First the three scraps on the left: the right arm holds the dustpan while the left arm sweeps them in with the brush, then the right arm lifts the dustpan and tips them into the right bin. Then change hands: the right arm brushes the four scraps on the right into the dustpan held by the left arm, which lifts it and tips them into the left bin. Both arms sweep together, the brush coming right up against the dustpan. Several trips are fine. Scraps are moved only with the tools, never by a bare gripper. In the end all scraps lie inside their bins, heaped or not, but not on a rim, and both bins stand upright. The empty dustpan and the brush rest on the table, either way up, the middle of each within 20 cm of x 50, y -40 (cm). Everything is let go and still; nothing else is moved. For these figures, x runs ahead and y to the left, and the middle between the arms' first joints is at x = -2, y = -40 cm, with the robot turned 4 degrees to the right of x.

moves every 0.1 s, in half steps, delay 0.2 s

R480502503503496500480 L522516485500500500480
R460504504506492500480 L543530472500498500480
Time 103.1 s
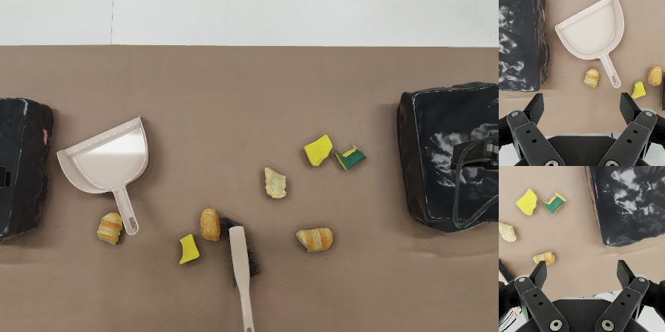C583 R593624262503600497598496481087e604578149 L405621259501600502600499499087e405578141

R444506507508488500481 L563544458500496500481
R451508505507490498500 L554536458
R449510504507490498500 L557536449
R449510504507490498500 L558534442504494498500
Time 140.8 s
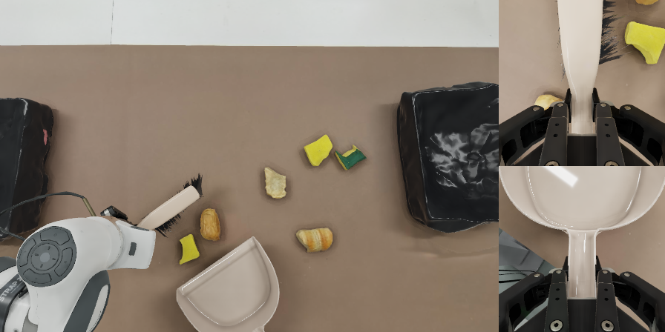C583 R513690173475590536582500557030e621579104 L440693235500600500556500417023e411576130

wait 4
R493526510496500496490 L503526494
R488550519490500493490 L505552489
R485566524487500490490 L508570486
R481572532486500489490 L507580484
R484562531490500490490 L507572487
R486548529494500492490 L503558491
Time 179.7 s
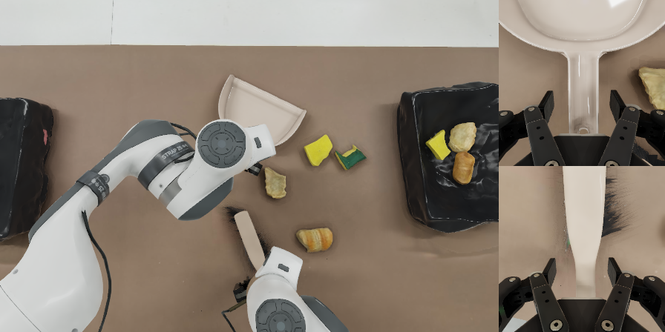C583 R513707207500600500594500534067e590578142 L495703278504600507589500455067e417605186

L500496506
R501498501 L497496500
R503498503 L497496497
R504498501 L497498494
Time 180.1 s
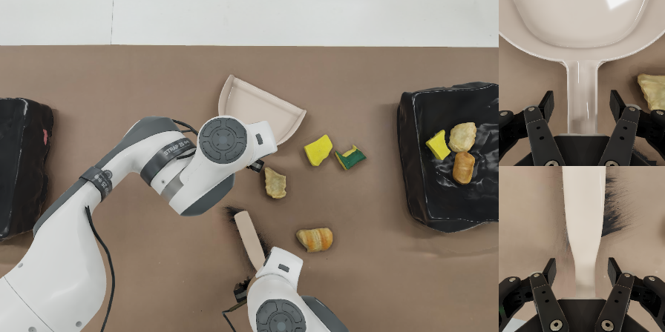C583 R513707206500600500594500534067e590578142 L496703280505600508590499455067e418606187

R503498500 L497498494
R503498500 L497498494
L497498497
L497498497
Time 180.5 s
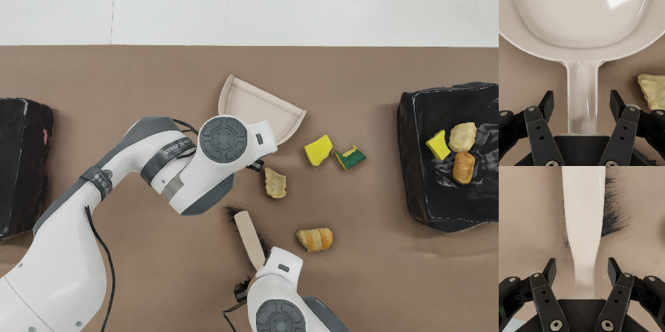C583 R513707207500600500594500534067e590578142 L496703280504600508590499455067e418606187

hold
hold
hold
hold
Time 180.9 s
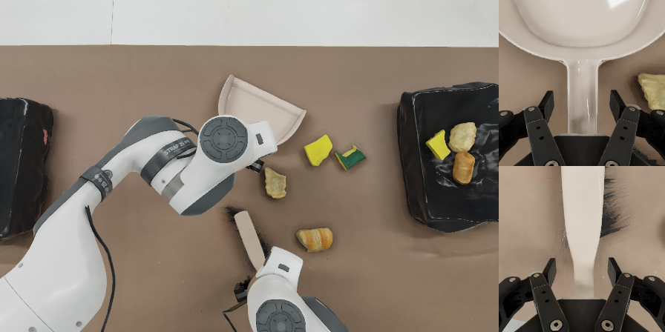C583 R514707207500600500594500534067e590578142 L496703280504600507590500455067e418606187

hold
hold
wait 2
R500498500500502500460 L499498499500500500460
R500498500500502500460 L499498499500500500460
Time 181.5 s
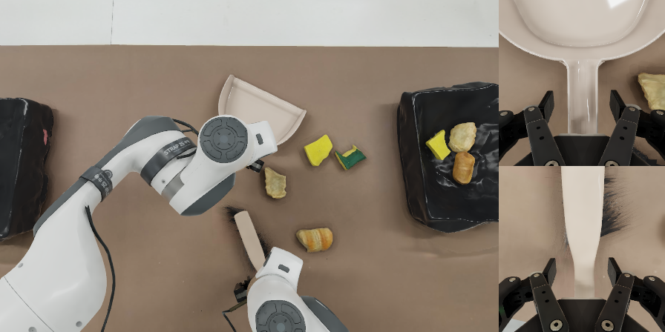C583 R514707207500600500594500534067e590578142 L496703280504600507589500455067e418606187

R500498500500500500460 L499498499500500500460
R500500500499500499460 L499498499500500500460
R500500500499500499466 L499498499500500500463
R500500500497500500473 L499498499500500500469
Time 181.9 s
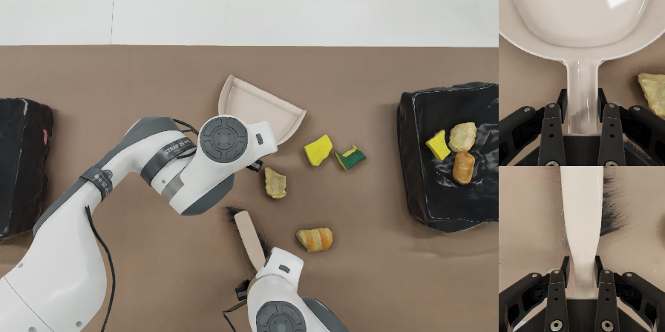C583 R514706207500600501594500533030e590578141 L496703280504600507589500455034e418606187

R500500500497500500476 L499498499500500500469
R500500500497500500476 L499498499500500500469
R500500500497500500476
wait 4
R511486497499496501490 L499470499
R522472494499492501490 L500440497
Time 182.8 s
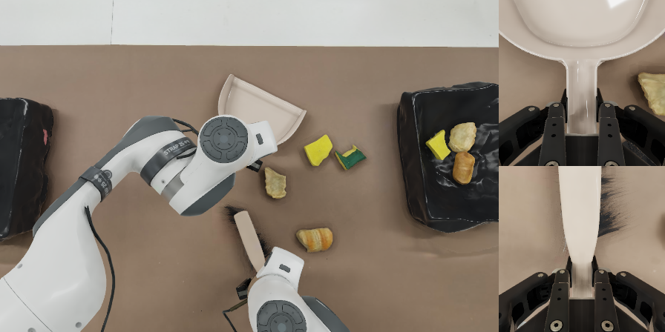C583 R514706207500600501594500533024e591578141 L496703280504600507589500455030e418606187

R534460491499488501490 L500414497
R544456489500484503490 L504398498
R552456483500482503490 L507394498
R558462480502482504490 L508398500
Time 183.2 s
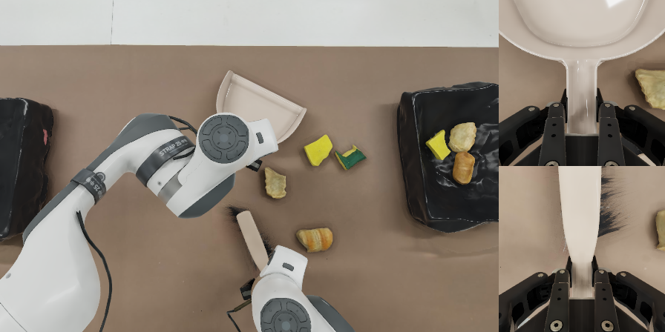C583 R517704207502600500593499536024e593578140 L495695280502600508589502455030e418604185

R559466490502482504490 L510402498497500494490
R559468499500482506490 L511406500497500494490
R557468507500482506490 L511406500496500493490
R550472520500482506490 L511406500494500494490
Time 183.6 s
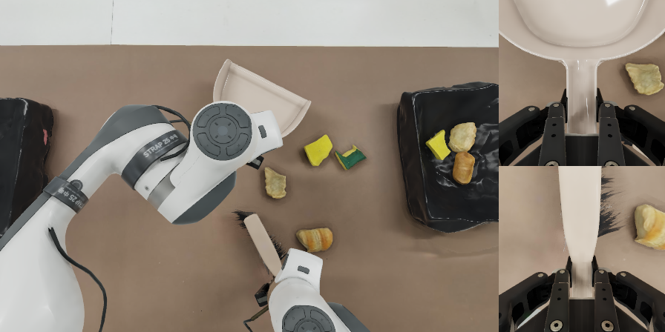C583 R524699207502600500590498543024e598576135 L494681280501600509589503455030e418600181

R542474529500484506490 L511404500494500494490
R535476536500486503490 L514404500496500493490
R532478545500486503490 L505414483497502494490
R527476553500486503490 L494422466498506493490
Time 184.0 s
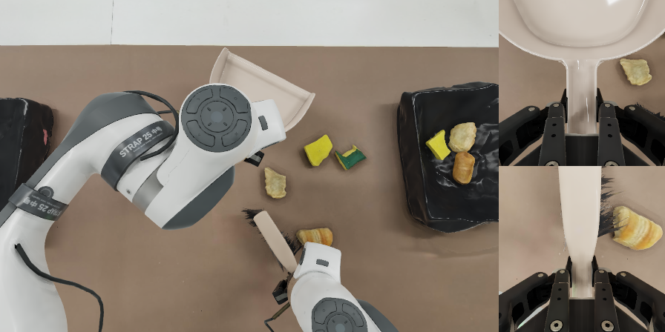C583 R532695210501600500586499551024e602575131 L493667279501600509589503455030e418598179

R522476558500488503490 L485434455497508494490
R518478562501490501490 L466462440497510494490
R514482563501490501490 L452490426498510496490
R511486566501490501490 L443514418500510497490
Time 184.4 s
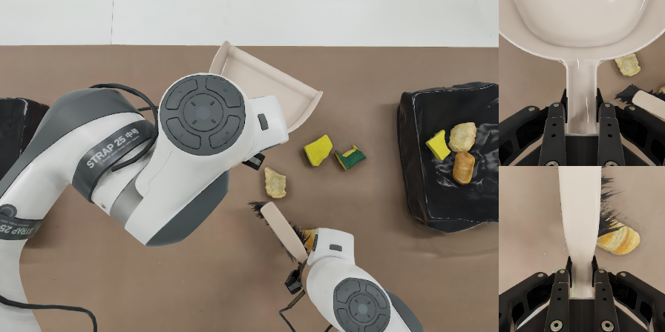C583 R538692217500600500583500556024e604575132 L493652276503600509588501452030e418594174

R510492571500488500490 L439530416503510497490
R509494575500490500490 L437536415504510498490
R507496576499490499490 L437538415504510498490
R506496578500490497490 L440538415506510497490
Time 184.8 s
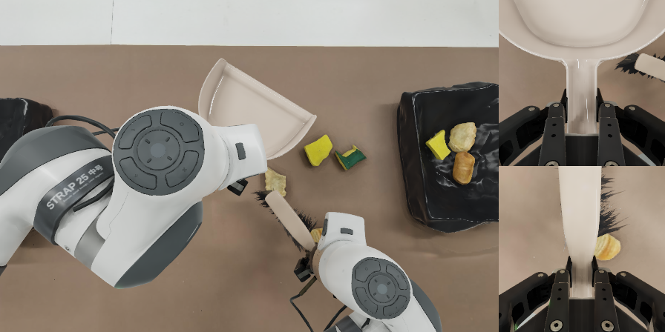C583 R542688225499600500581501559024e603575133 L486652265505600507584499446030e414586162

R506496578500490497490 L444536416508510497490
R506498578500490497490 L446532418508510497490
R507498579501490499490 L450530416508510497490
R509498580501492499490 L453528416510510496490
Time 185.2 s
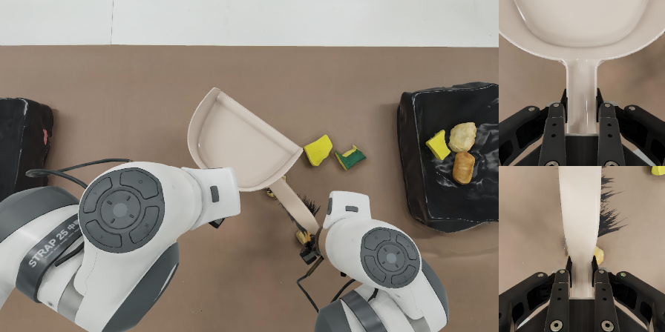C583 R544686234499600500579501562024e601576138 L478658253506600505580498440030e414579145

R507496579500492500490 L460526417510510496490
R507498579499492499490 L468530417511510494490
R506500580499490499490 L478532416511510494490
R505502579499490499490 L484534415511510494490
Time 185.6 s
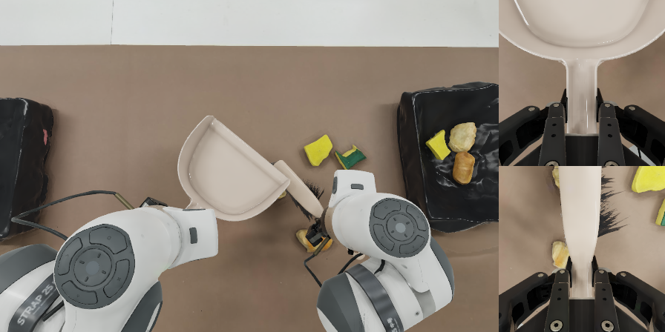C583 R546685242499600500577500564024e599577142 L472664242506600505576499435030e417577131

R503510578500492500490 L490548427510510493490
R502518576500492500490 L494558439510508493490
R500522572499492501490 L498564453508506494490
R496522557499494501490 L502546469507504493490
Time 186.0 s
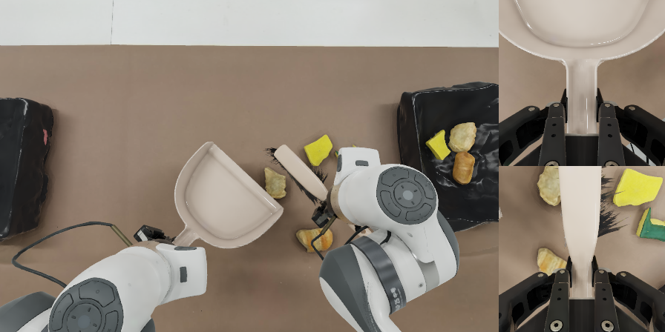C583 R549683251500600500574499567024e597579148 L468670229507600506573500431030e418578116

R493528545 L508540483507504493490
R491532533 L513532493505502491490
R489534526 L517528497505502491490
R488532524 L520526497505502491490
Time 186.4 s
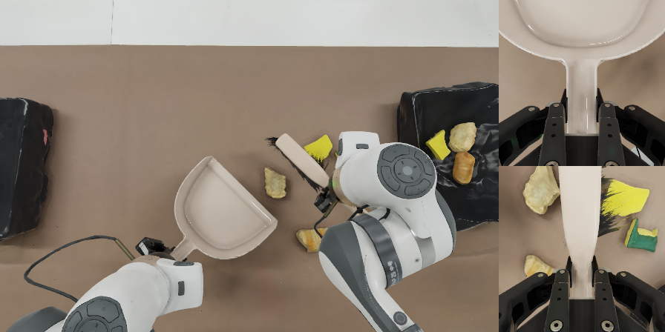C583 R551685259501600500573499568024e594581154 L465681223506600507571501429030e418579112

R488528524 L523524500504502493490
R486526526502496504490 L527520501504502493490
R486524526503496503490 L528518502503502491490
R488524527504496504490 L530518504503502491490
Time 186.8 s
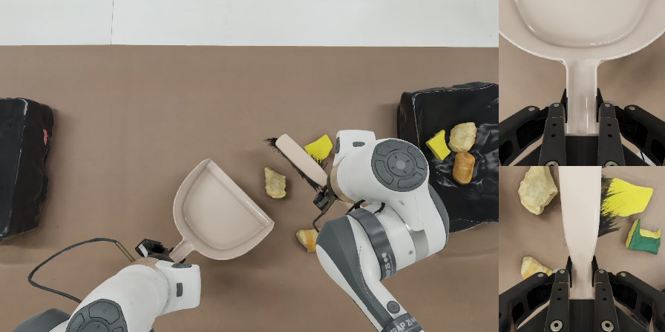C583 R552689259502600499573500569024e593582156 L463686222506599508571502429030e418579112

R488524527504498504490 L530518504501502490490
R488524527 L531520505501502490490
R488522524 L533516506501502490490
R486518523 L534510508501502490490
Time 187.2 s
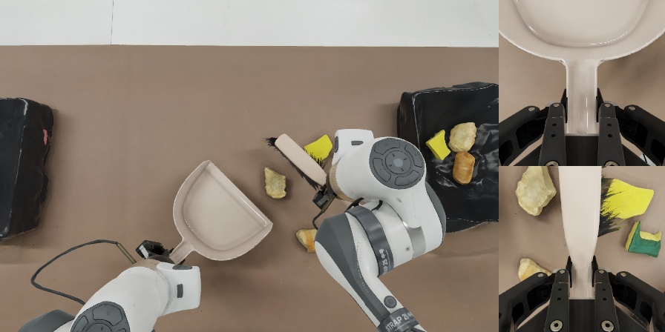C583 R552690260502600499572500569024e593583157 L463688221506599509571503429030e418579112

R485514522 L534506508501502490490
R485512522 L534502508501502490490
R485512522 L534502508501502490490
R489512517 L534502508501502490490
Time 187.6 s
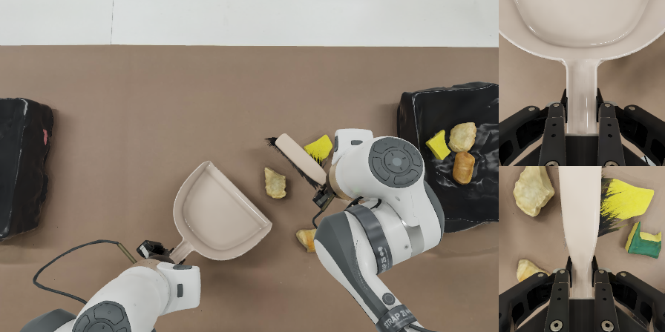C583 R552691261501600499572500569024e592583158 L463690221506599509570503429030e418578112

R493510513 L528504505500502492490
R494506506 L520502505
R496500502 L510500504
R496498499 L506496506
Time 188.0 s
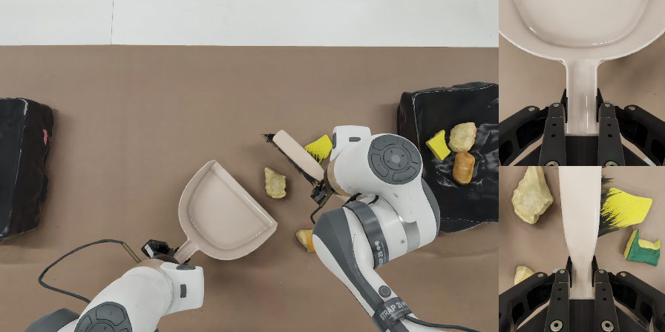C583 R551693263500600500572500570024e592584159 L466690221509599510570501429030e418578113

R497496497 L504494504
R498496496 L503492503
R501498496 L501494501
R501498496
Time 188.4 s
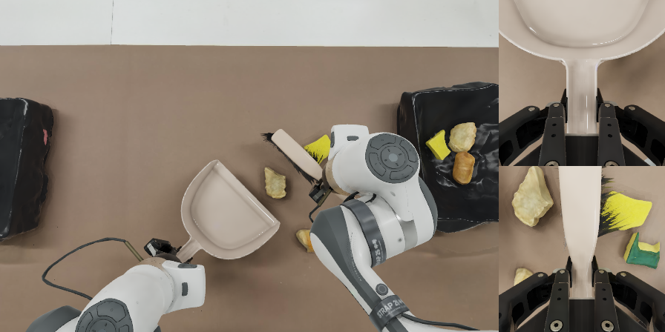C583 R550693264500600500572500570024e591584160 L467690222510599510570500428030e418578115

R501498496
R501498496 L498500496
R501498496 L498502496
R501498496 L498502496
R501498496
R501498496
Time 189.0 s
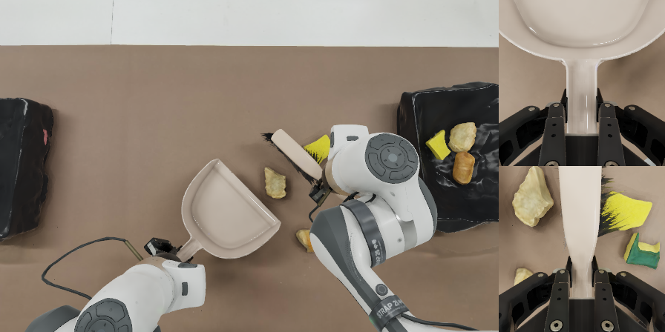C583 R550693264500600500572500570024e591584160 L467690222510599510570500428030e418578115

R501498496
R501498496
R501498496
R501498496
R501498496
R498524490 L506524508496498504490
R494550486 L513550515492498509490
R490568485 L519564521490498513490
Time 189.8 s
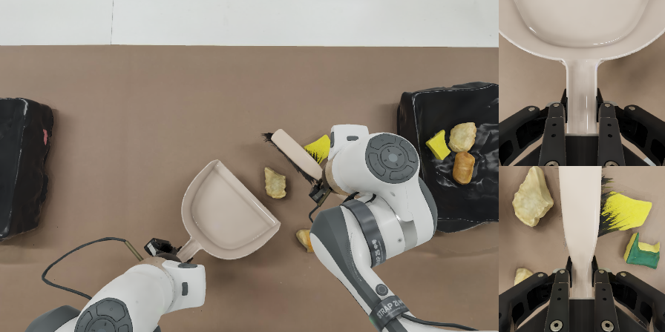C583 R550693264500600500572500570024e591584160 L467690222510599509570500428030e418578115

R484576490 L520570531490498513490
R483566498 L519558532493498510490
R485556505 L515546531496498507490
R466538487 L516528532
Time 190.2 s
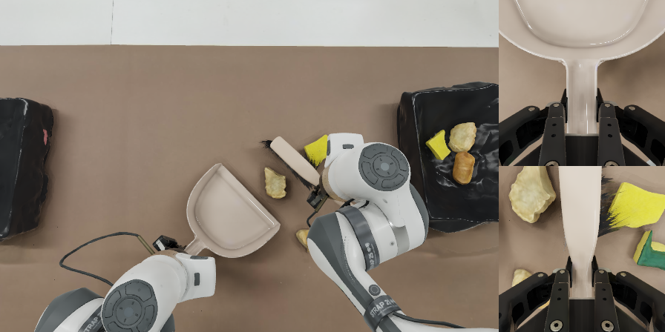C583 R550700260500600499571501570024e590584160 L469698222505600504570499428030e418577124

R447524469 L519512535
R448516470 L515506528
R440510459 L518504528
R440504450 L516504529
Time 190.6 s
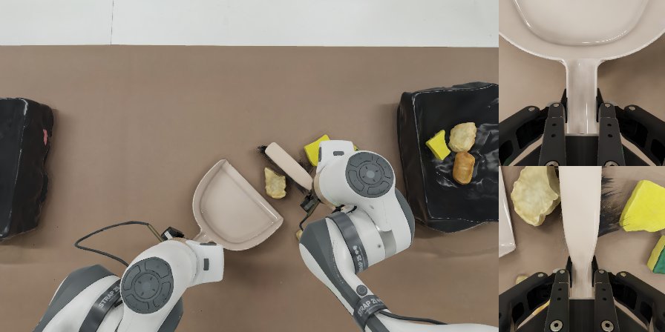C583 R547704258500600499571501570024e589585161 L471702225504600501570498428030e417578134

R455502460 L513502527
R454492456 L515502528
R452486452 L516502529
R451486450 L518502531
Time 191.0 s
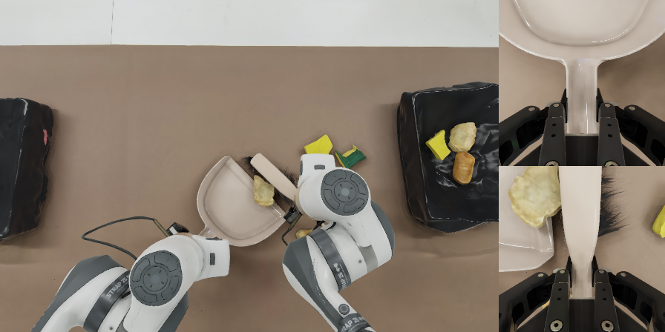C583 R537706250500600498571502570024e587585159 L474702227504600501570498428030e416578139

R448488447 L519502529
R468494464 L515500525
R483502478 L512500520
R513490507 L506494511507498498490
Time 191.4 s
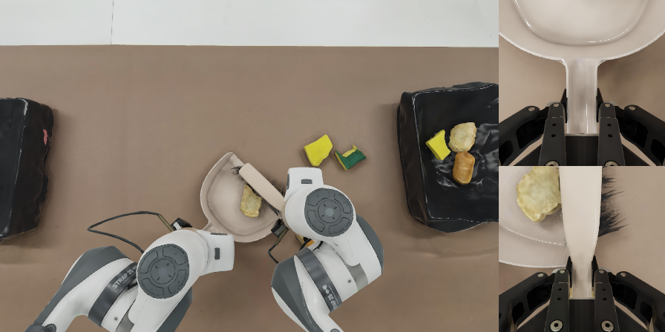C583 R529703244499600498572502570024e587583156 L476703230503600501569498428030e416579142

R537476530 L499488504510496496490
R536476532 L499488504510496496490
R549460544 L491484497513498493490
R555450553501496496490 L481482491515498493490
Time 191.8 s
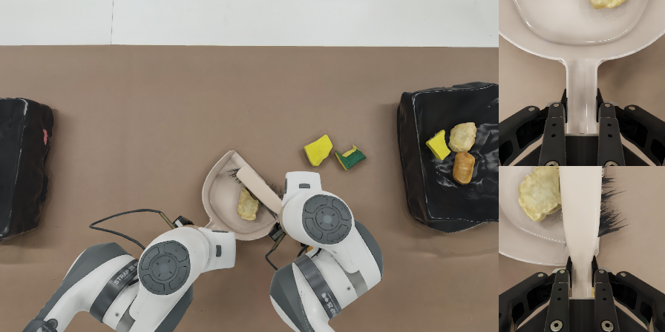C583 R529701243498600499572502569024e588582154 L477703231505600501570498428030e415579143

R545458546501494496490 L476482491517500497490
R557460536501506496490 L472470518516510501490
R568464521501518496490 L477458547513522504490
R563472513500520494490 L483458553511522503490
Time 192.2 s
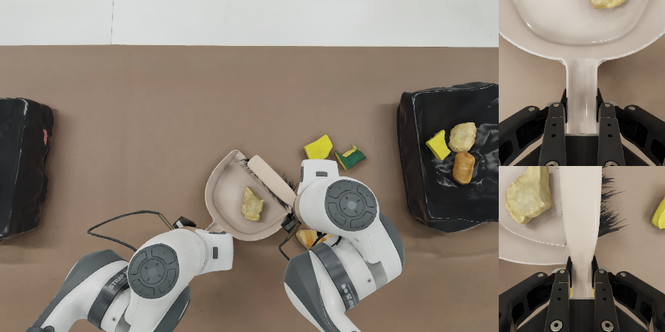C583 R535696248498600500573502568024e590582154 L479702230511599502570494428030e416579142

R575480508500528494490 L490462571509528503490
R585490504501534496490 L499472582506534503490
R574498501501530496490 L503484572504530504490
R582500498501534496490 L509492583501532501490
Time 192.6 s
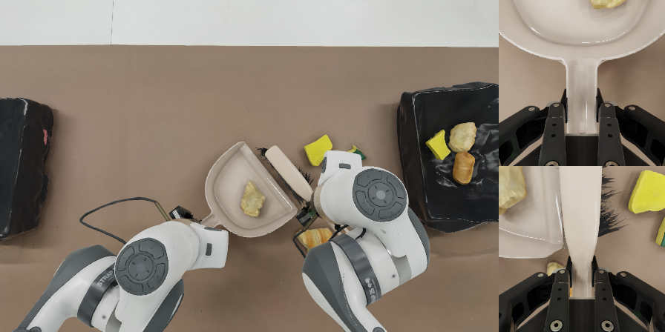C583 R544691251498600499580502560024e594580152 L477696237511599506560498420030e415579142

R586502500501538496490 L511496593501536501490
R571500501503530497490 L509496580501532501490
R578500503504532496490 L510492587500534500490
R584500505504536496490 L511490593501538501490
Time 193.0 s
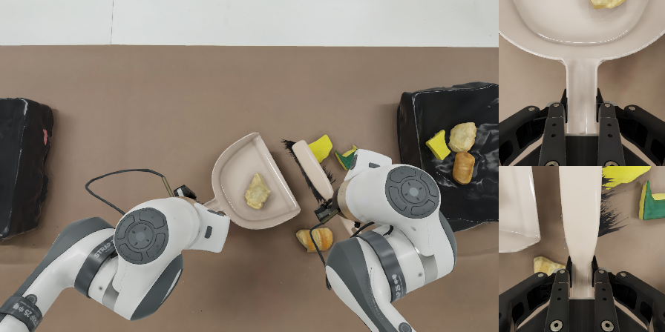C583 R555692251498600498589502545024e597579150 L478695247512599506546499411030e413581151

R569500506504532496490 L509488580501530501490
R578500508506534497490 L510488587501532501490
R584502508507536496490 L513488593503536500490
R571500507507530496490 L512488580504532501490
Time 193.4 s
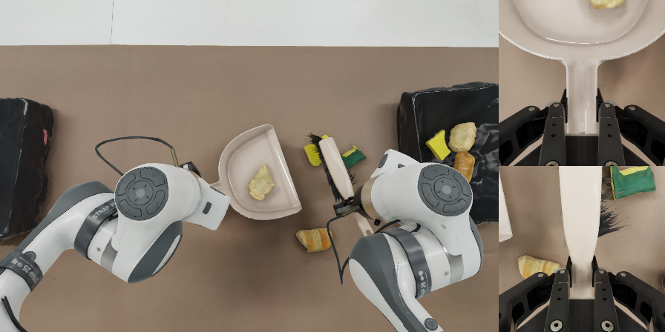C583 R566692250498600497595502530024e600578148 L479694258513599503530498405030e410585162

R577500507506530494490 L516488585504532501490
R574500507506530494490 L516488582504530501490
R572500508506530494490 L516486579504530501490
R555498509506522494490 L513486565504522501490
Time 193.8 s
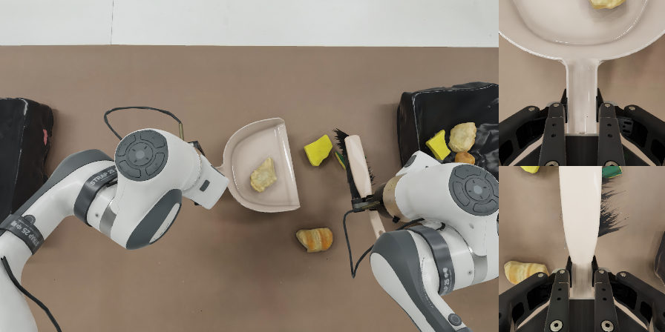C583 R576692250498600497599502514024e602578146 L479693268514599500514498401030e408590171

R548498507506518494490 L510488559504518501490
R541498509506516494490 L508488552503516503490
R541498509506516494490 L507486551504516504490
R541498509506514494490 L507484548506514503490
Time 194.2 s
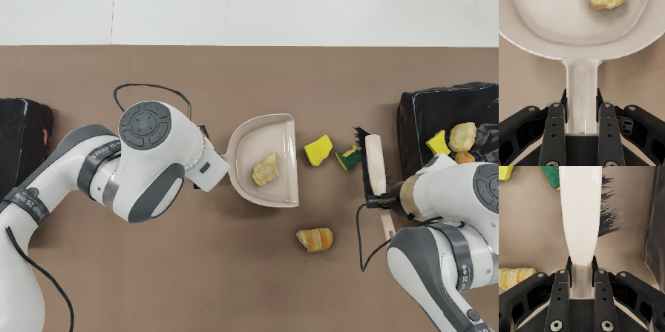C583 R583693250498600497600502503024e604577145 L481693275515599498503498400030e408596179

R538498509506512494490 L505486544506512503490
R536498509506512494490 L502486541506510503490
R533496509506512494490 L501486540506510503490
R531496508506510494490 L501486540506510503490
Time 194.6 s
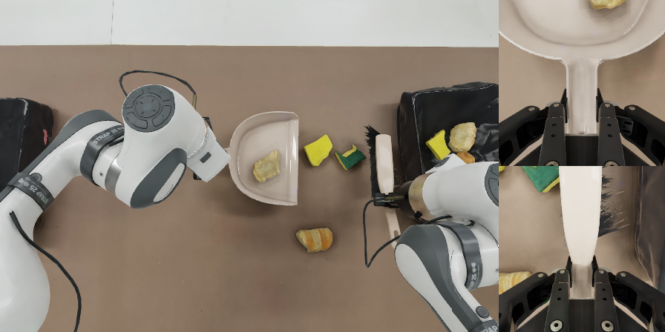C583 R587693251498600497600502496024e605577145 L482692280515599497496497400030e409600182

R528496508506508494490 L502486535506508503490
R524496507506506494490 L502486530506506503490
R520496508506504494490 L501488525506502503490
R517496508506502494490 L499488521506502503490
